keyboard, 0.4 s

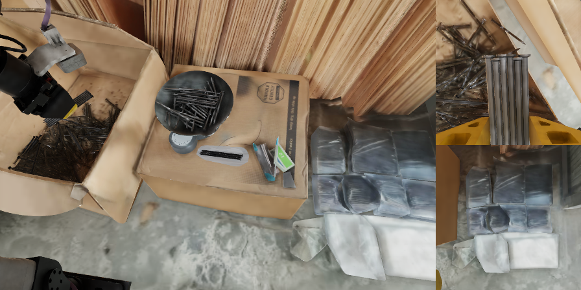R 379 244 157, 4 89 46, 99 1 -11, 94. L -315 383 305, 22 96 19, 72 -4 -69, 24. Camera 735, -6 88 47, 100 6 0

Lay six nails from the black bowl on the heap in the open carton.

L> a78 f55 s5 q17 x24
